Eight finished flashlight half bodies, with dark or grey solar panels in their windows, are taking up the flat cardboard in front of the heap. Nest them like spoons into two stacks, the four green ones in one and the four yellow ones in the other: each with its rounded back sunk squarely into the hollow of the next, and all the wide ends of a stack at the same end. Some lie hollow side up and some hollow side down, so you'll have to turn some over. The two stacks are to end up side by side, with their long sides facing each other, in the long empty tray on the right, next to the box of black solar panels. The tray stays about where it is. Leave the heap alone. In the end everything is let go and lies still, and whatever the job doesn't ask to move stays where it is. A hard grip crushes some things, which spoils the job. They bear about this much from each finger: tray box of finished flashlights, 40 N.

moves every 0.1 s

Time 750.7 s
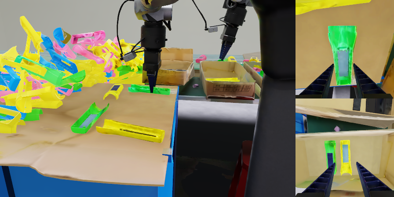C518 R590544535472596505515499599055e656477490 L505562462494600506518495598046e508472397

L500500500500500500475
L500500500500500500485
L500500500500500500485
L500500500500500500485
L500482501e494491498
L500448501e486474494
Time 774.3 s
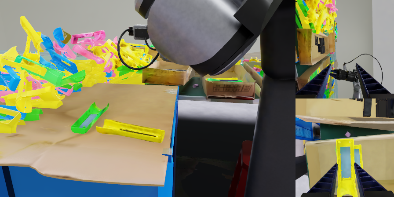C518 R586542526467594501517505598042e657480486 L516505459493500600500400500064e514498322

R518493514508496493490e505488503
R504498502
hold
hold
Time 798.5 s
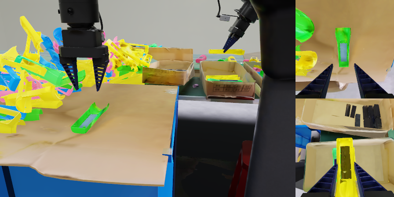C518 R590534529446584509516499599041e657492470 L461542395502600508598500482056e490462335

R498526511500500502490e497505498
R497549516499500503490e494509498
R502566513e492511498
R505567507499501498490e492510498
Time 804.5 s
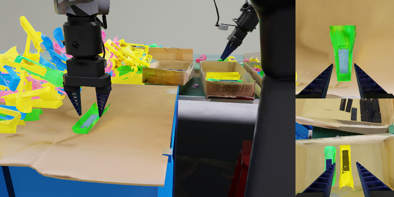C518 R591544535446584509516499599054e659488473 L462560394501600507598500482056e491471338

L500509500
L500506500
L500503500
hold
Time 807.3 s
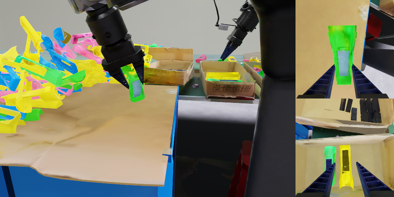C518 R591544535446584509516499599055e659488473 L498544427540581542589455502042e495480340

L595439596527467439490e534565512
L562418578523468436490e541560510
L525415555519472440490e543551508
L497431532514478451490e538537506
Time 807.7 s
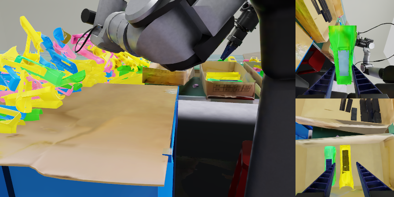C518 R591544535446584509516499599055e659488473 L520513456557514581519402504042e510502344

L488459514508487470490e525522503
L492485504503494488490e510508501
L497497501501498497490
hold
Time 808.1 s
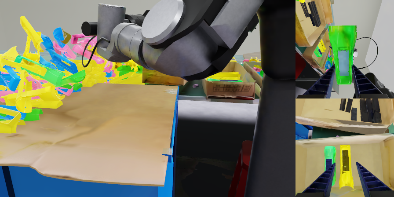C518 R591544535446584509516499599055e659488473 L518505458552500586500400500042e515507345

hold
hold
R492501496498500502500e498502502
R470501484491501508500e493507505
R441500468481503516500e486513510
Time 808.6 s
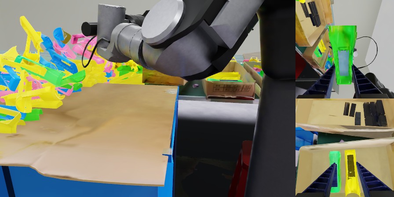C518 R583543530439579502518511598055e657490474 L518506458551500586500400500042e515507345

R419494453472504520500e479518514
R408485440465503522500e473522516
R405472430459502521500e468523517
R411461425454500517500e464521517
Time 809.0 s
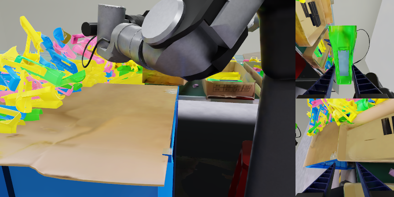C518 R546534504418549470512565575055e646498481 L518506458551500586500400500042e515507345

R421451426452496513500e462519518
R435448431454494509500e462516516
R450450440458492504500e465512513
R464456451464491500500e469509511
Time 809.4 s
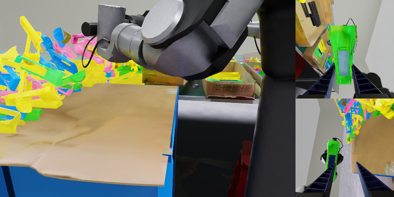C518 R521513477419511443499598520055e632504487 L518506458551500586500400500042e515507345

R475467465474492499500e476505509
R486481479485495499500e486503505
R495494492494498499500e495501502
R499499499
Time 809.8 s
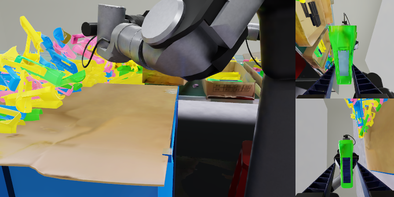C518 R516505470422500437500600500055e626505488 L518506458551500586500400500042e515507345

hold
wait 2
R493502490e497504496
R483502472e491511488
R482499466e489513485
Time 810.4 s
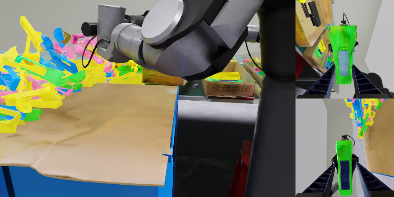C518 R512507464422501437501600500055e625507486 L518506458551500586500400500042e515507345

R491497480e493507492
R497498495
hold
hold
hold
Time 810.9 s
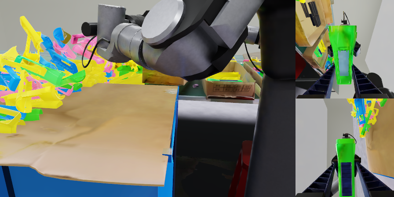C518 R510506460422500437500600500055e623509485 L518506458551500586500400500042e515507345

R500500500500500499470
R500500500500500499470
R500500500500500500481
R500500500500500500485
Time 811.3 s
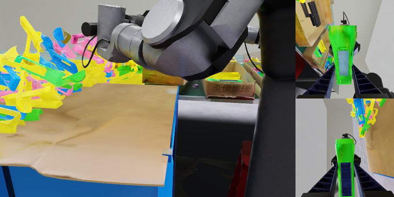C518 R510506461422501437501600500041e623509485 L518506458551500586500400500042e515507345

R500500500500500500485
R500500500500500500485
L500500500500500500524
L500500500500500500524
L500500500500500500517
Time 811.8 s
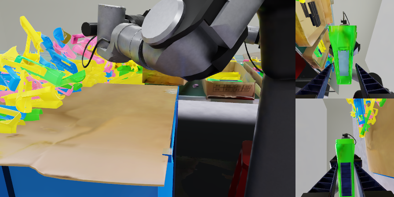C518 R510506461422501437501600500041e623509485 L518506458551500586500400500063e515507345

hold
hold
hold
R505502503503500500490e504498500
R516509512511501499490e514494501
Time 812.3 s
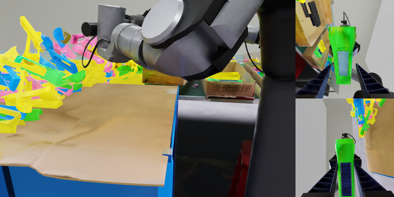C518 R512507461422503437501600504041e625508485 L518506458551500586500400500064e515507345

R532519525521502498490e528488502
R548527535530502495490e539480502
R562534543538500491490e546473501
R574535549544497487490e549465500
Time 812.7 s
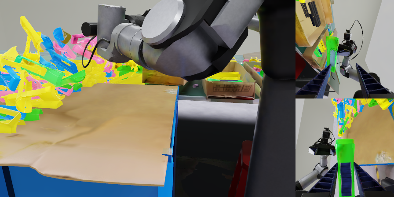C518 R533520476425539447510586549041e640499486 L518506458551500586500400500064e515507345

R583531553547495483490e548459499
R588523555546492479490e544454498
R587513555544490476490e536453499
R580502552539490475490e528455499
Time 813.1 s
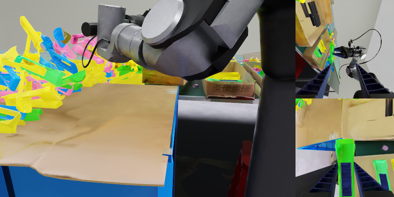C518 R569528499449584480519533592041e656481485 L518506458551500586500400500064e515507345

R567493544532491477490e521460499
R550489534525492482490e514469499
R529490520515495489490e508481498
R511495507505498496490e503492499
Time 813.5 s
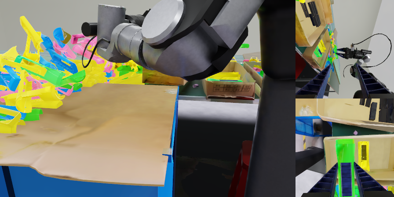C518 R586525511470595504514501599041e662470485 L518506458551500586500400500064e515507345

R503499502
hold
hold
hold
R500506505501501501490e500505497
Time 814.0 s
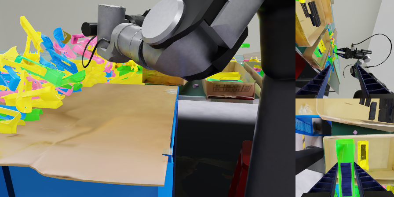C518 R586526511470595504514500599041e662471485 L518506458551500586500400500064e515507345

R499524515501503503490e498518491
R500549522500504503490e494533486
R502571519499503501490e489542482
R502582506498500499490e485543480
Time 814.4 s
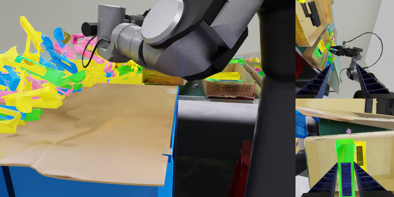C518 R587547520468594508517498599041e659483479 L518506458551500586500400500064e515507345

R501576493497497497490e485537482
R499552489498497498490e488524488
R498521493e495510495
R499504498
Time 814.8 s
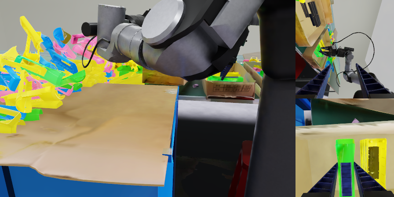C518 R587565517470595505514500599041e656492474 L518506458551500586500400500064e515507345

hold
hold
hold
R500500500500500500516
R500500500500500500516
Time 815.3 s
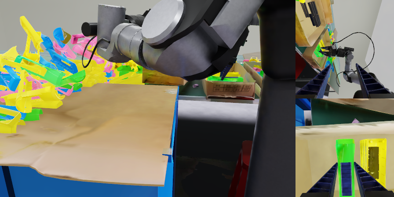C518 R587565517470595505514500599048e656492474 L518506458551500586500400500064e515507345

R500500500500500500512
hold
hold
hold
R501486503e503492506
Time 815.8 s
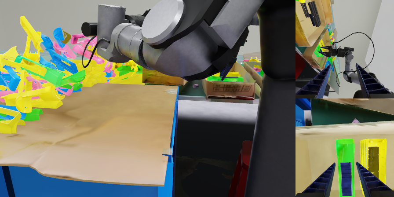C518 R587564517470595504514500599055e656490475 L518506458551500586500400500064e515507345

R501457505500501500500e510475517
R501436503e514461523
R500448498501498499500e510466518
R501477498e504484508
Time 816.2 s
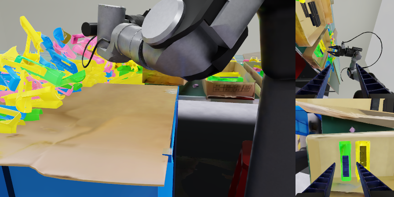C518 R587544518470595504514500599055e660480482 L518506458551500586500400500064e515507345

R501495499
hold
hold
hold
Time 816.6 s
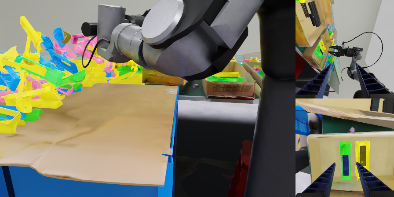C518 R587544518470595504514500599055e660479482 L518506458551500586500400500064e515507345

hold
hold
hold
hold
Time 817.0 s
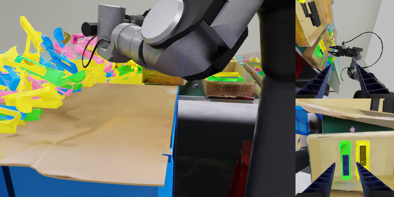C518 R587544517470595504514500599055e660479482 L518506458551500586500400500064e515507345

hold
hold
hold
hold
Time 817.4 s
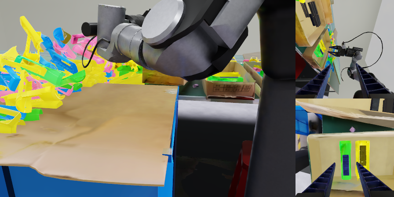C518 R587544517470595504514500599055e660479482 L518506458551500586500400500064e515507345

done
